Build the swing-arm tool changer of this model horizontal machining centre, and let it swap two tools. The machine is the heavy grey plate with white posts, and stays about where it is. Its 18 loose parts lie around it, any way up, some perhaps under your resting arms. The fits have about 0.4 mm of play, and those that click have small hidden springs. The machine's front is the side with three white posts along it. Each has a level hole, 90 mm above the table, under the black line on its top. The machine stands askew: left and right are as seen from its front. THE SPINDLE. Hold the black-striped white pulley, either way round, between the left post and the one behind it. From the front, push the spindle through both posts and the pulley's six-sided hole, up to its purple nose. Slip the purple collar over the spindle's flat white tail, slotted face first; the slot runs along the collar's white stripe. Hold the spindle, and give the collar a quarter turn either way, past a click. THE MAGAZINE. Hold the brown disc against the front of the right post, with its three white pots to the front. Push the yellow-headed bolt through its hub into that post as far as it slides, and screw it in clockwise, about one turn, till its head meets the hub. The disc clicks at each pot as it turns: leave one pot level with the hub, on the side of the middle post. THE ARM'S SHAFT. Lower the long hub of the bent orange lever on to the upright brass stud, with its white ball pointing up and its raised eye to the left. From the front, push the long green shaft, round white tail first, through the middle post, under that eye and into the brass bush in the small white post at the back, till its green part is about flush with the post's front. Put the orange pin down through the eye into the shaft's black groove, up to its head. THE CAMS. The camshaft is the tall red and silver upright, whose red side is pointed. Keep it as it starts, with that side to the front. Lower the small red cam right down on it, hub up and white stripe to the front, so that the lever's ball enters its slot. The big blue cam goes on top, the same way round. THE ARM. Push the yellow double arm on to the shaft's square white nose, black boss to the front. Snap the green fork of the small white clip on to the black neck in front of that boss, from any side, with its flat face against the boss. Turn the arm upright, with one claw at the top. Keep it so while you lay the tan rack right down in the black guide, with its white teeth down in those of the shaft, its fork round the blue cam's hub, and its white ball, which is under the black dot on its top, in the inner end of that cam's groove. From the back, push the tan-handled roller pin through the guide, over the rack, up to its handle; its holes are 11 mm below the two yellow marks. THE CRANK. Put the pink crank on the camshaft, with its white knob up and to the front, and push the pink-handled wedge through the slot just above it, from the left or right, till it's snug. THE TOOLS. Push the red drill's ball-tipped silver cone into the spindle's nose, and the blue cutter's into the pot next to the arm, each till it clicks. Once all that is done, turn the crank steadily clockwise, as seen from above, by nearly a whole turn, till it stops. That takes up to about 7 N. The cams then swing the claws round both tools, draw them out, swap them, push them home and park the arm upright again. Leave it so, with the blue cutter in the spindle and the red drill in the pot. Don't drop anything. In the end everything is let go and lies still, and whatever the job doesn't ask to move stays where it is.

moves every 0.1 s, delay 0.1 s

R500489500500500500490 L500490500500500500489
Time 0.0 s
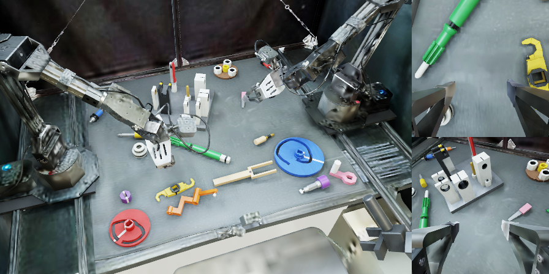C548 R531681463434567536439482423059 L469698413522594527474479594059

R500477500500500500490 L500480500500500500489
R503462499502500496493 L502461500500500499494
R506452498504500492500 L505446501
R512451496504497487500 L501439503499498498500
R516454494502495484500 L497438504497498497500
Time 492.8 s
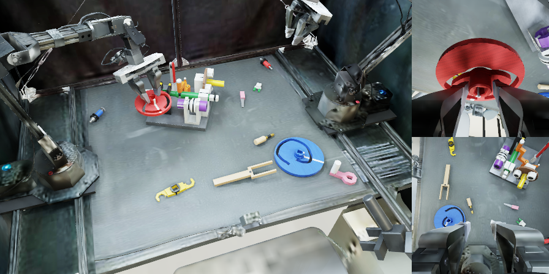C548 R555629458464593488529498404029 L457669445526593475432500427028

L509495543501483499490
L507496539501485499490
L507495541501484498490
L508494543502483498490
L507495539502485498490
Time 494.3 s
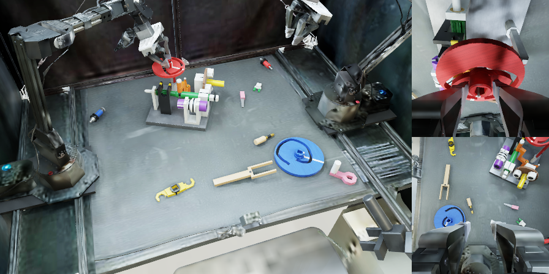C548 R555629458464593488529498404029 L465670489536593496494498400028

L502495531502489498490
L502495529503489498490
L501494525503491498490
L501493518503494498490
L500495515502495499490
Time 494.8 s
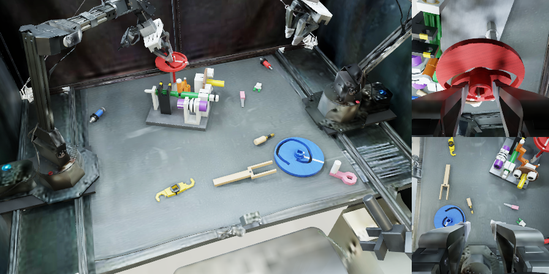C548 R555629458464593488529498404029 L467671498537593501506499400028

L500497512502496499490
L499497511502496498490
L499496511502497498490
L499498508502498499490
L499499507502498499490
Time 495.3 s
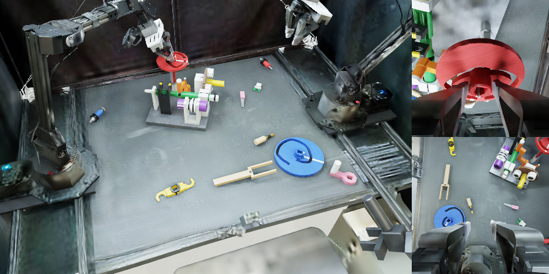C548 R555629458464593488529498404029 L467673500537593502508499400028

L498497506502498499490
L498498504
L498498504
L498497504
L498497504
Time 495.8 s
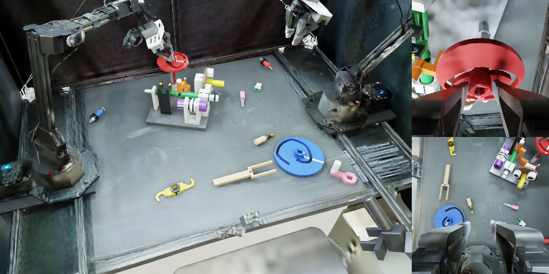C548 R555629458464593488529498404029 L467674501537593503509500400028

L497496503
L497496503
L498496504
L498495504
L498494504
L498494504
L498494504
L498494504
L498495503
L498495503
L499495502
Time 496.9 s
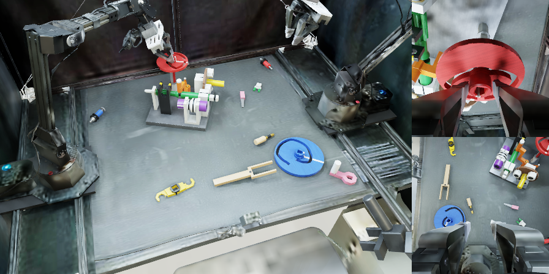C548 R555629458464593488529498404029 L467674501537593503510500400028

L500495501
L500495501
L500495501
L500495501
L500495501
L500495501
L500495501
L500495501
L500496501
L500498501
hold
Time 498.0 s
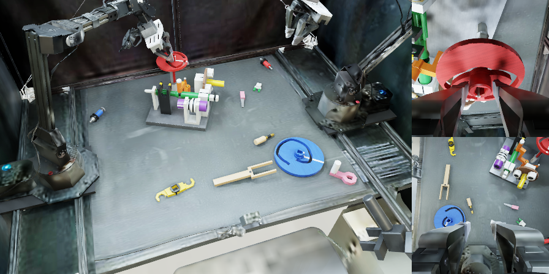C548 R555629458464593488529498404029 L467674501538593504510500401028

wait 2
L500499501501497499490
L499499501501495500490
L498500500501493500490
L497503498500493501490
L498504497499496501490
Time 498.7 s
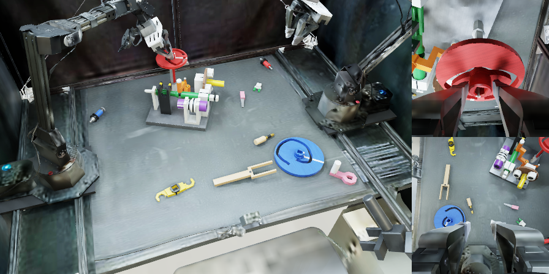C548 R555629458464593488529498404029 L466672503539592509519502402028

L499505496
L500505496
L500505496
L500505496
L500505496
L500505496
L500505496
L500505496
L500505497
L501504498
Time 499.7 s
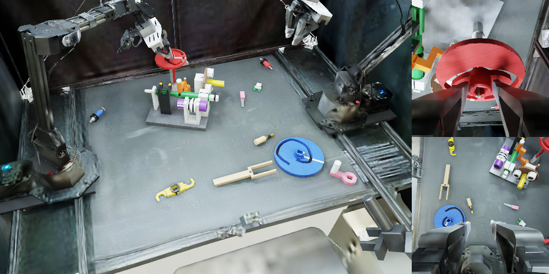C548 R555629458464593488529498404029 L466672502538592509520502402028

L501502498
L501501498
L501502498
L501502499
L501501499
L501501499
L501501499
L501501499
L501501499
L501501499
L501501499
L502501499
L502501499
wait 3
L501501499501499501490
hold
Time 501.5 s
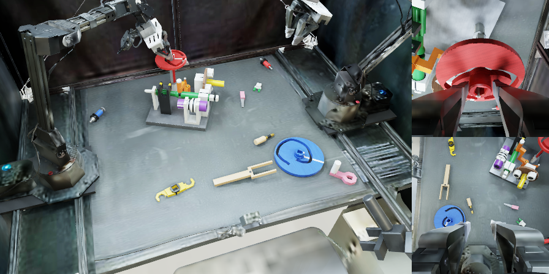C548 R555629458464593488529498404029 L466673502537592509520502402028

hold
hold
hold
hold
hold
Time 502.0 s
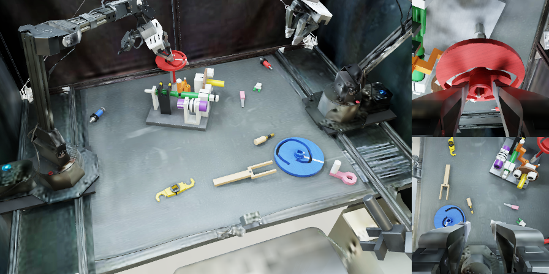C548 R555629458464593488529498404029 L466673502537592510521502402028

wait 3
L499501500
L499503500
L499503500
L499503500
L499502500
hold
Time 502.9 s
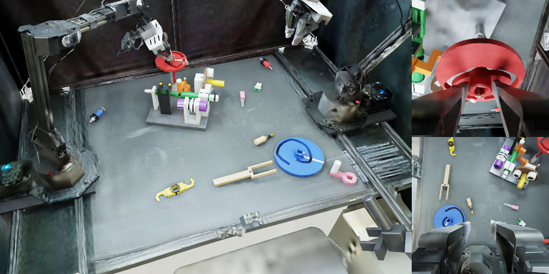C548 R555629458464593488529498404029 L466674502537592510521502402028

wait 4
L499501501
L499501501
L499502500
L499503500
L499502500
hold
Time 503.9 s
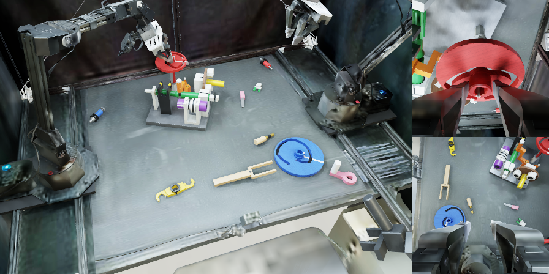C548 R555629458464593488529498404029 L466675501537592510521502402028

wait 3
L499503501
L499504500
L499503500
L500503500
L500502499
L500502499
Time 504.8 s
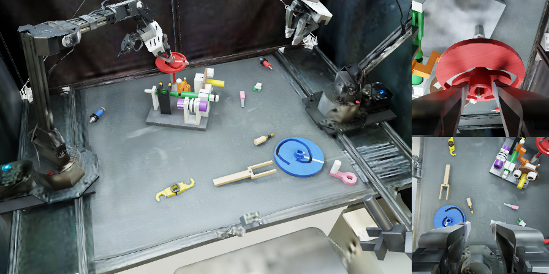C548 R555629458464593488529498404029 L466675502537592511521503402028

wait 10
L499502500
L499502500
L500502500
L500502500
L500502500
L500502500
L500502500
L500502500
L500502500
L500502500
L500502500
L500503499
L500503499
L500502500
hold
hold
L500501500499500500506
L500501501
L499502500
L499502501
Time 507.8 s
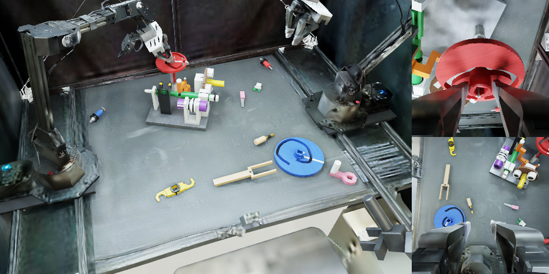C548 R555629458464593488529498404029 L466675502538592510521502402028

L499502501
L499502501
L499502501
L499502501
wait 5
L500500501
L500499501
L500498502
L501497502
L501497503
L500497503
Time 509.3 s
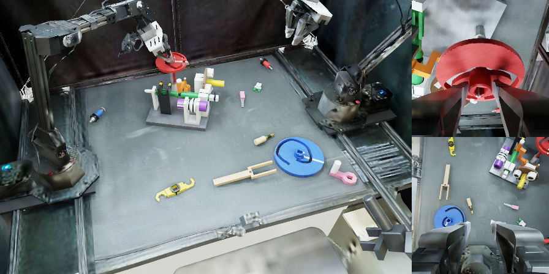C548 R555629458464593488529498404029 L466675502537592509520502402028

L501497503
L500497502
L500497502
L500497502
L500497502
L500497502
L500497502
L500497502
L500498502
L500498502
L500498502
L501498502
L501498502
L501498502
L501498502
L501498502
L500499502
hold
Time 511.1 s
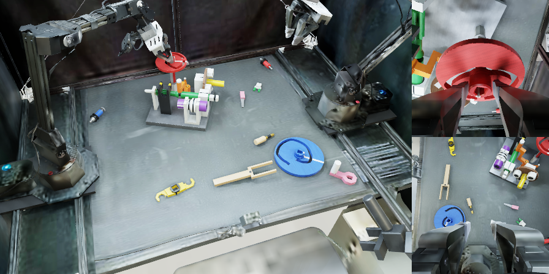C548 R555629458464593488529498404029 L466675502537593509520502402028

hold
L500500501
L500501501
L500503501
L500503501
L500504500
L500504500
L500504500
L500500500
hold
hold
hold
L500501500
L500502500
L499504499
L499505499
L499504499
L500500500
hold
hold
hold
L500501500
L500503499
L499504499
L500505499
L500500500
L500500500
hold
hold
L500499500
L500499499
L500498499
L500498498
L500498498
L500498498
L500498498
L500498498
L500498499
L500498499
L500498498
L500498499
L500498499
L500498498
L500498499
L500498499
L500498499
L500498499
L500498499
L500498499
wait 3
